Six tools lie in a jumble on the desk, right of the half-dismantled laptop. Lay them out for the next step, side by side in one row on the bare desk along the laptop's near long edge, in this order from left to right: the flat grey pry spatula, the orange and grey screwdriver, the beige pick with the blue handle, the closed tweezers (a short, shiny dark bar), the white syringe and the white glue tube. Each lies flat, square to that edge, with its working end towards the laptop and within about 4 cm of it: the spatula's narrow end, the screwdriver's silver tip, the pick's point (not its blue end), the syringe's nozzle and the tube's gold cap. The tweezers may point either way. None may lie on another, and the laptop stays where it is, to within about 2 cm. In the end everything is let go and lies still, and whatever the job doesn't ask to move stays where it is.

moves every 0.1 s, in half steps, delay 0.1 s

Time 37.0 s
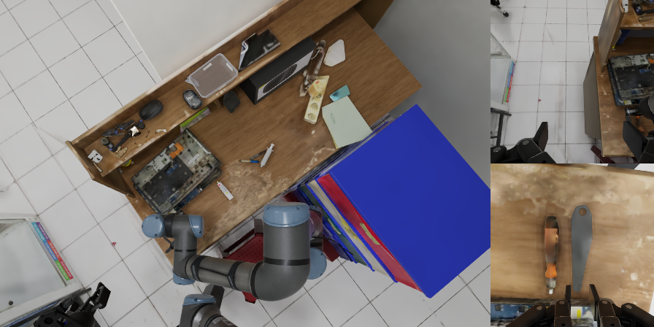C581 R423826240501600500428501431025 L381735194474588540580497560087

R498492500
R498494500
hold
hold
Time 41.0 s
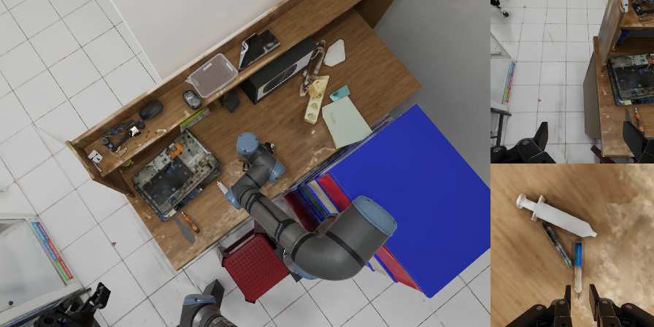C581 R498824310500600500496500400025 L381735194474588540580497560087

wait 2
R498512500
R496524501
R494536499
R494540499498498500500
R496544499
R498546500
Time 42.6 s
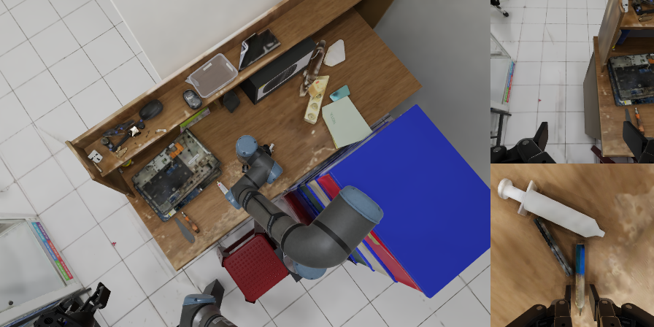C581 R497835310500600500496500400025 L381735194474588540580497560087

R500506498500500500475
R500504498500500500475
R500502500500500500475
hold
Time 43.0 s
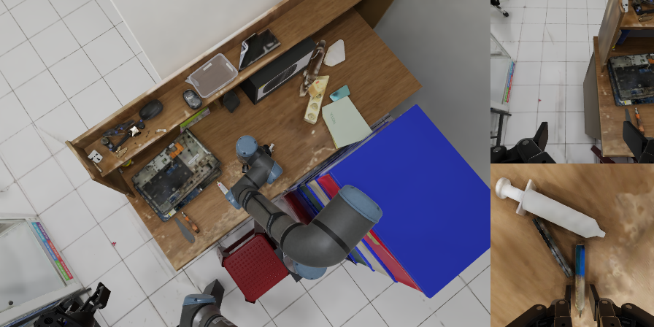C581 R497836310500600500496500400019 L381735194474588540580497560087

R500500500500500500486
R500500500500500500490
R500488500500500500490
R500476500500500500490
R500448500
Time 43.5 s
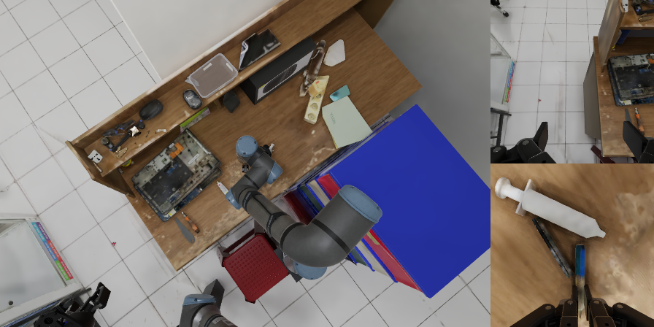C581 R497836310500600500496500400010 L381735194474588540580497560087

R498422502
R498430502
R498446502
R498466502
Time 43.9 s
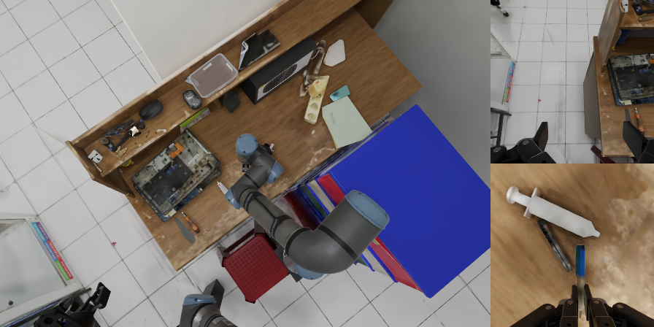C581 R497829310500600500496500400010 L381735194474588540580497560087

R498480502
R498490502
hold
hold
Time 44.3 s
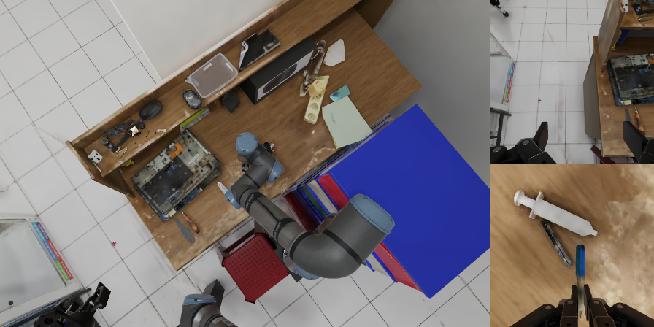C581 R497826310500600500496500400010 L381735194474588540580497560087

R500504500
R500506500
R500506500
R502506498
R502506498
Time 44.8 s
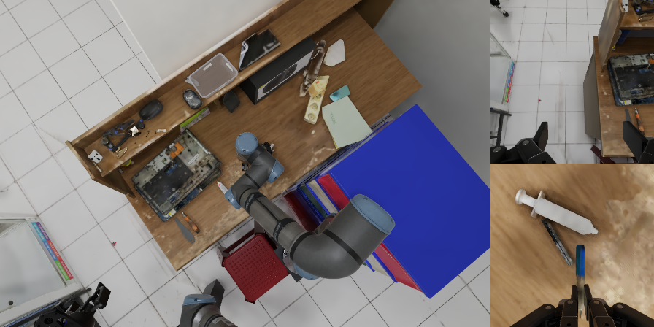C581 R497825310499600500496500400010 L381735194474588540580497560087

R502504498
hold
hold
hold
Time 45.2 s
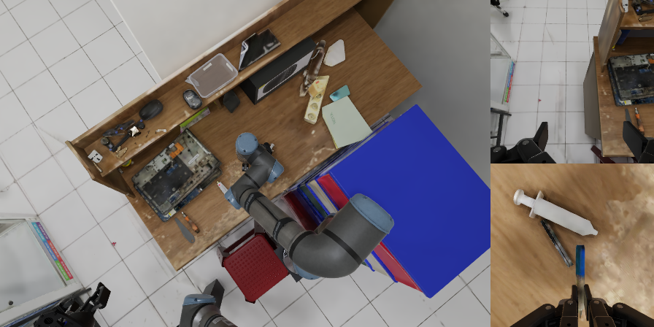C581 R497826310500600500496500400010 L381735194474588540580497560087

hold
R498498498
R487498494500504500490
R472500485500510500490
R453500476500516500490
R433502464500522500490
R415504453500528500490
R401506441500534500490
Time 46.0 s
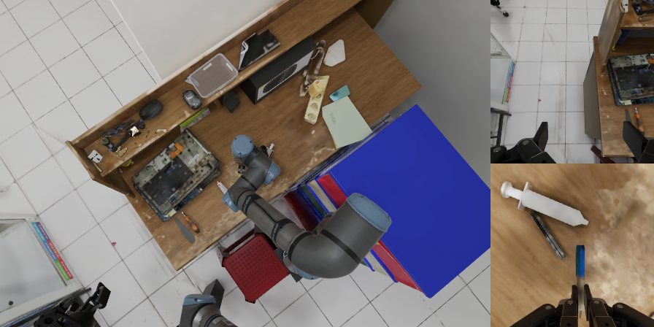C581 R492826307500600500491500400010 L381735194474588540580497560087

R387506426500538500490
R379506415500542500490
R372506403500546500490
R370508393502548500490
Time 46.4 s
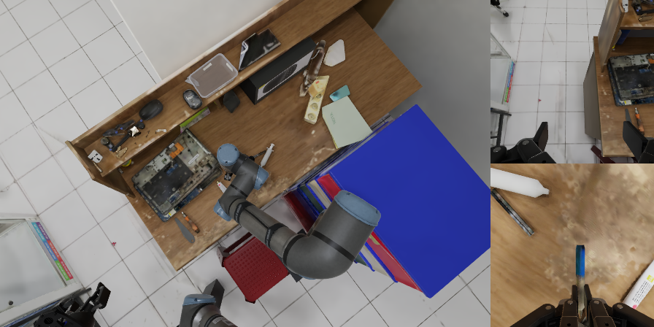C581 R479827299500600499475500403010 L381735194474588540580497560087

R370508383502550500490
R373508375502550500490
R380508370500550500490
R387508367500550500490
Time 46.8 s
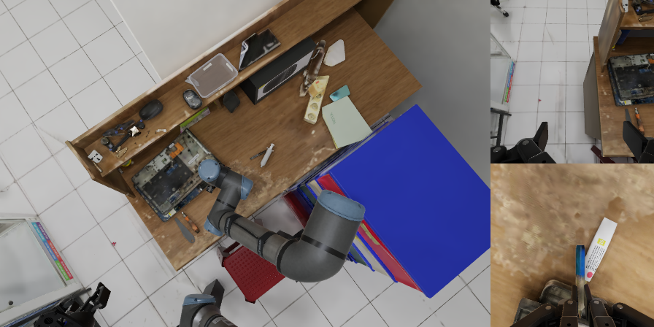C581 R464828285500600500456500410010 L381735194474588540580497560087

R396508369500548500490
R406508371500546500490
R417508378500542502490
R430506389500538502490
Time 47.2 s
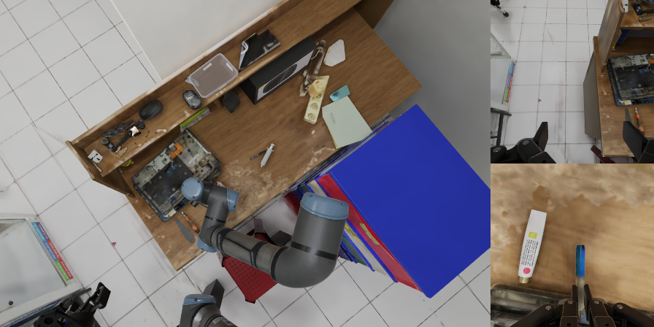C581 R451829269501600500439500421010 L381735194474588540580497560087

R441506403500532502490
R452504421500526500490
R465502441500518500490
R478500462500512500490
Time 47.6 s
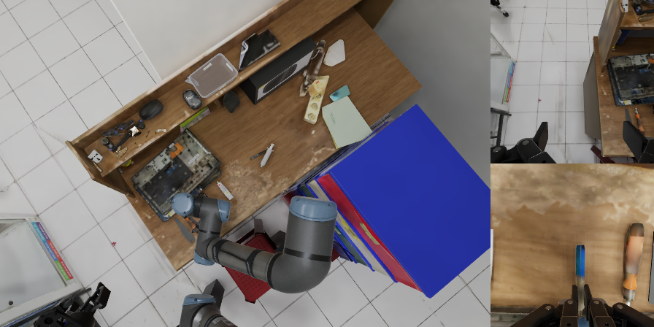C581 R444830257500600500428500430010 L381735194474588540580497560087

R488500478500506500490
R492500488
R495500495
R496500497
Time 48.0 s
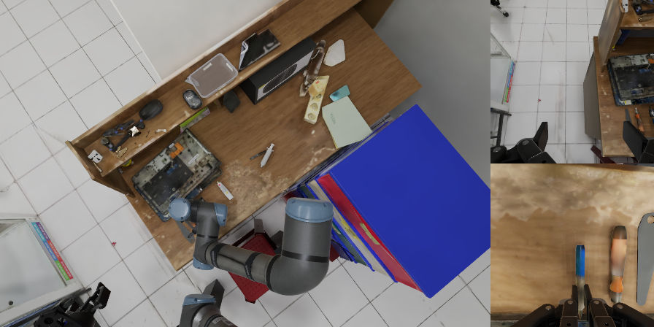C581 R442830254500600500426500433010 L381735194474588540580497560087

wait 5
R500510500
R500520500
R500528500
R502532500
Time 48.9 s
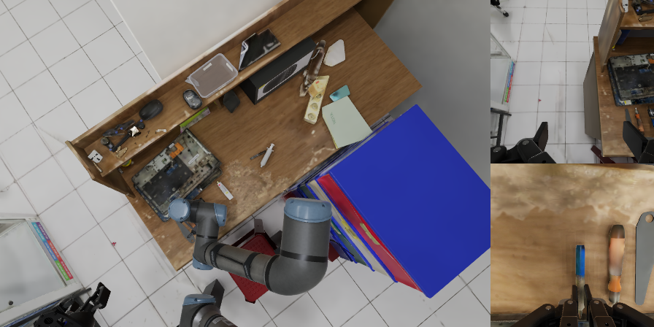C581 R442831253500600500426500433010 L381735194474588540580497560087

R504528501
R504522501
R504516501
R504512501
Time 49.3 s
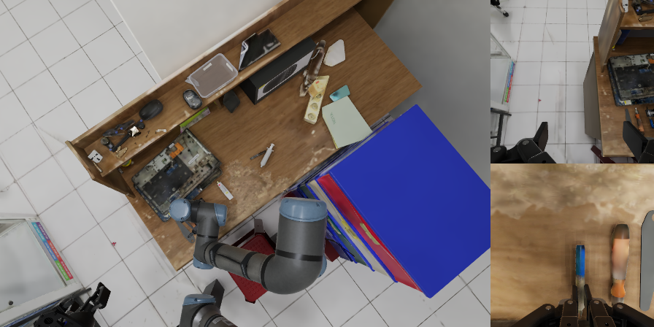C581 R442834253500600500426500433010 L381735194474588540580497560087

R504508501
R504506501500500500514
R504504501500500500511
R504504501500500500511
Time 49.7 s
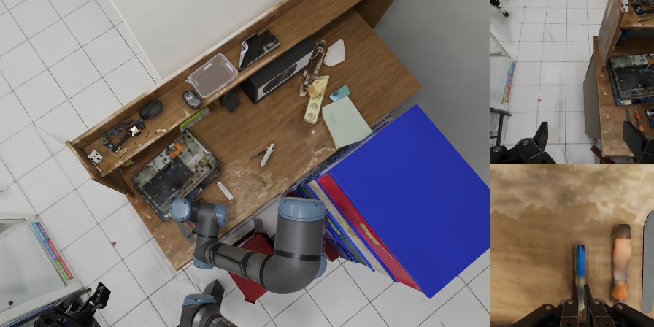C581 R442835253500600500426500433010 L381735194474588540580497560087

R502502500500500500511
R502490500500500500506
R500476500
R500458500
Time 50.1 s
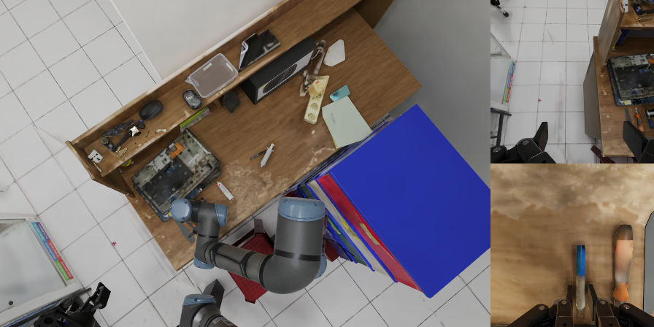C581 R442835253500600500426500433021 L381735194474588540580497560087

R498440500
R498448500
R498460500
R498474500
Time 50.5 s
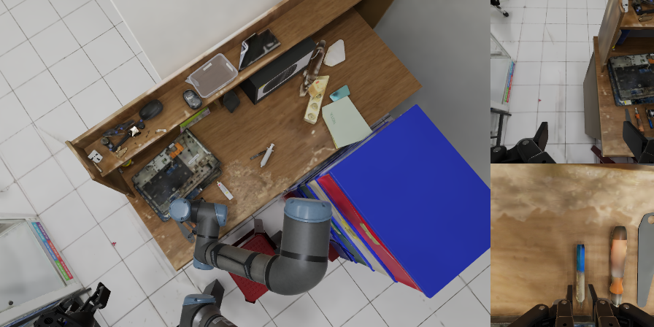C581 R442830253500600500426500433021 L381735194474588540580497560087

R498484500
R496490499
R496494499
R498496500
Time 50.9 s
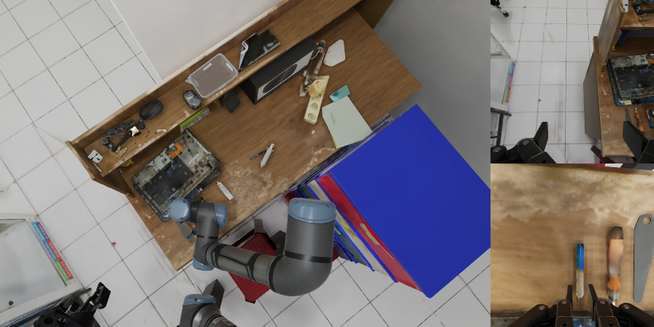C581 R442828253500600500426500433021 L381735194474588540580497560087

hold
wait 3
R503502509500504500500
R513502531500518500500
R532502564500538500500
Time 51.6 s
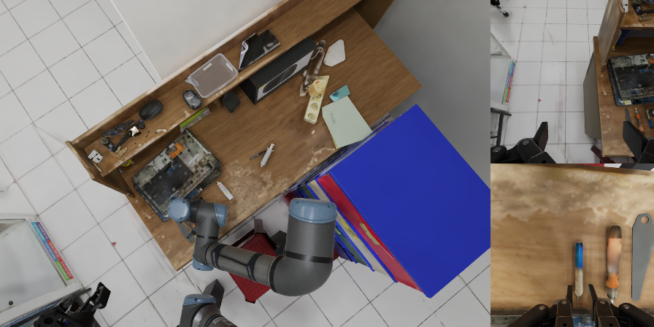C581 R442827254500600500425500433021 L381735194474588540580497560087

R556504603500562500500
R584504640500588498500
R613504671500610498500
R640502692500628500500
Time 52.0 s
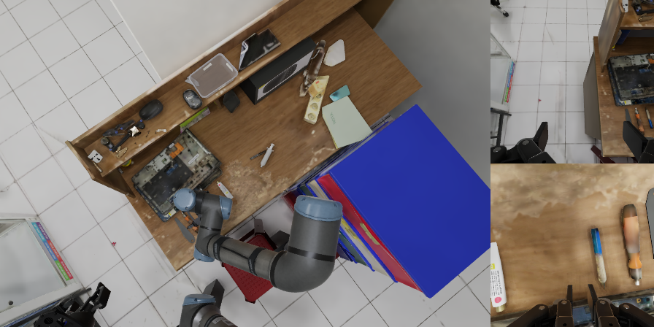C581 R447828264500600500412500452021 L381735194474588540580497560087

R669502703500642500500
R638502655500612500500
R655502652500616500500
R670502646500620500500
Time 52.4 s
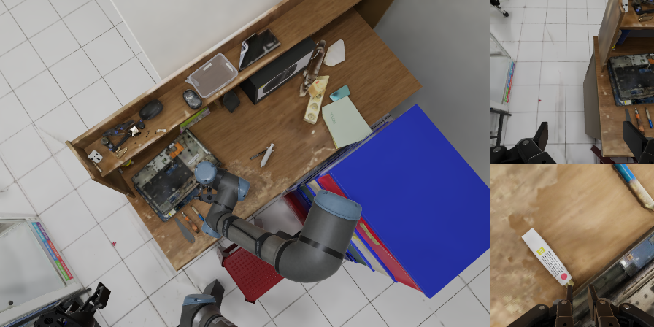C581 R464828287500600500400500503021 L381735194474588540580497560087

R692502648500630500500
R705502642500636500500
R704502624500632500500
R689502603500618500500
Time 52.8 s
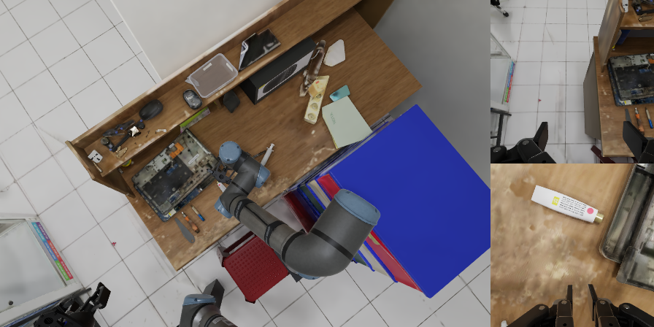C581 R486828305500600500415500553021 L381735194474588540580497560087

R663502578500598500500
R623502553500574500500
R582502532500548500500
R548502518500528500500
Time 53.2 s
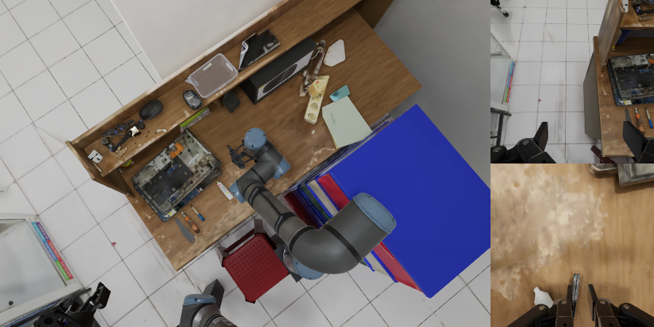C581 R505828315500600500445500584021 L381735194474588540580497560087

R525502508500514500500
R513500504500506500500
R508500501
R504500501
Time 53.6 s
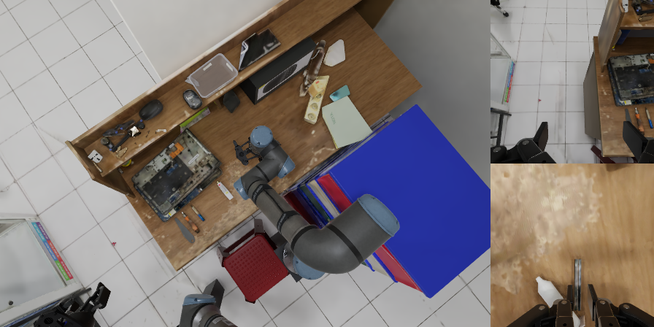C581 R509828317500600500453500588021 L381735194474588540580497560087

hold
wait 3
R500512498
R500524500
R500536500500502500500
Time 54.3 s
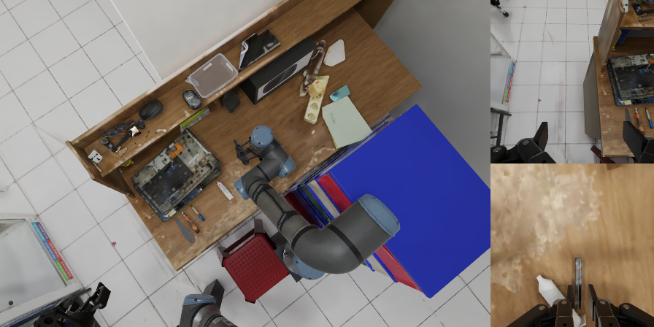C581 R510828317500600500453500588021 L381735194474588540580497560087

R500542500
R500544500
R500534500
R500528500
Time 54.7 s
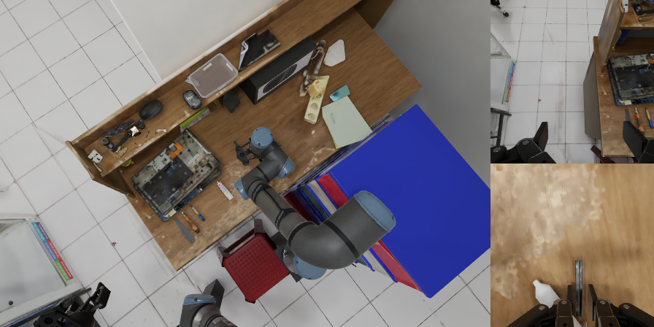C581 R510833317500600500453499588021 L381735194474588540580497560087

R500520500
R500516500
R500512500
R500508500
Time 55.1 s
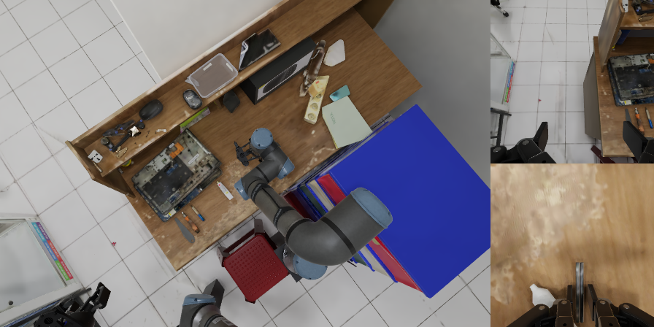C581 R510835317500600500454499589021 L381735194474588540580497560087

R500506500
R500504500498500500479
R500504500498500500479
R500502500498500500479
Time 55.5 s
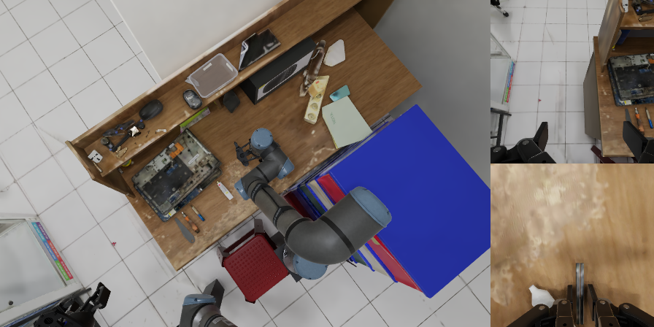C581 R510836317500600500454500589021 L381735194474588540580497560087

hold
R498500500500500500490
R500500500500500500491
R500488500500500500491
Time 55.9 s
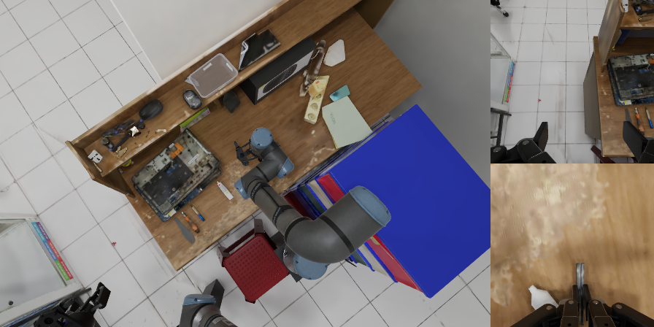C581 R510836317500600500454500589009 L381735194474588540580497560087

R500476500
R500452500
R498432502
R498440500
R500454500
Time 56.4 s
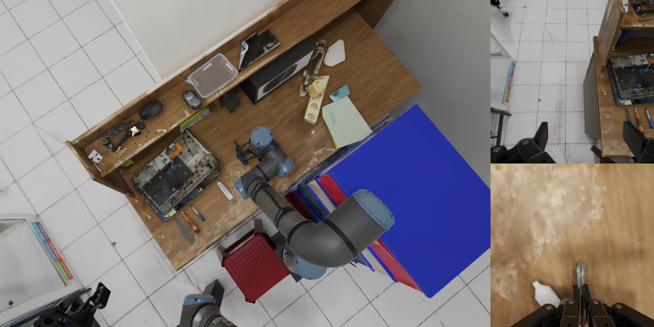C581 R510832317500600499454501589009 L381735194474588540580497560087

R500472500
R500484500
R500490502
R500494502
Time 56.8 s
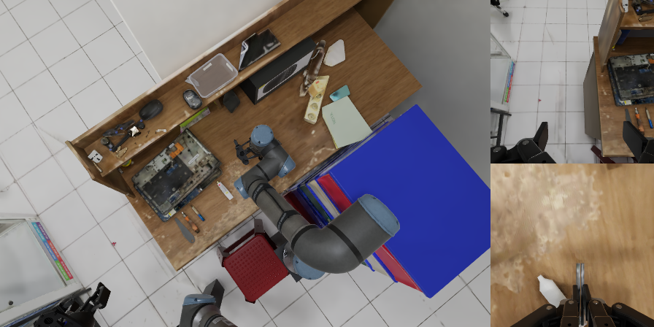C581 R510828317500600499454501589009 L381735194474588540580497560087

R500496502
hold
hold
hold
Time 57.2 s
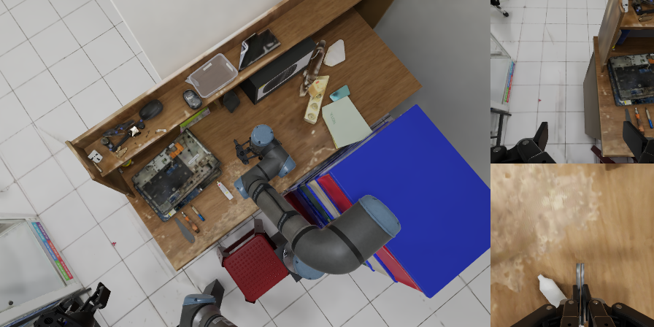C581 R510827317500600499454500589009 L381735194474588540580497560087

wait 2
R494502497500496500491
R480502488500486500491
R455502476500470500491
R425504461500450498491
R398504442500428498491
R375504424500410500491
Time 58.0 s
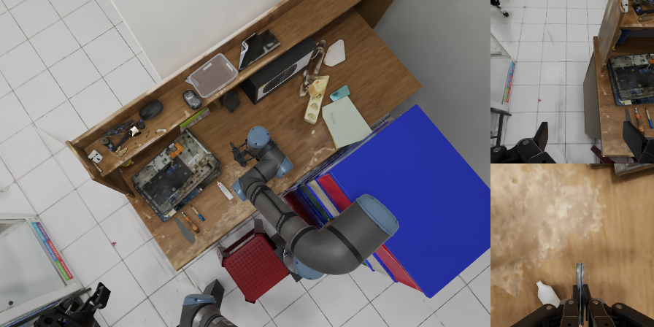C581 R505827315500600500444500583009 L381735194474588540580497560087

R356506405500392500491
R343506384500380500491
R338506367500370500491
R337506351500364500491
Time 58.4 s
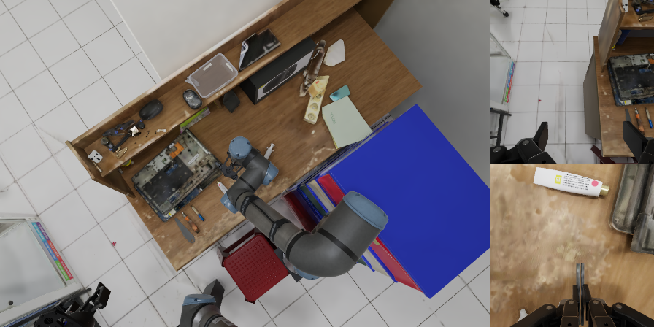C581 R489828305500600500415500553009 L381735194474588540580497560087

R343506340500360500491
R352506333500362500491
R366506331500366500491
R382506336500372500491
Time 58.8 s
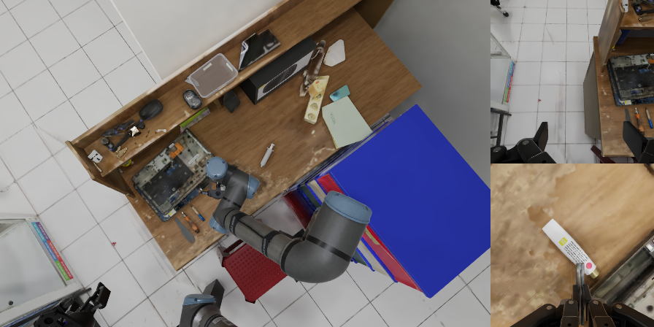C581 R469828286500600500400500498009 L381735194474588540580497560087

R400506345500384500491
R418504362500398500491
R438504384500418500491
R458502414500440500491
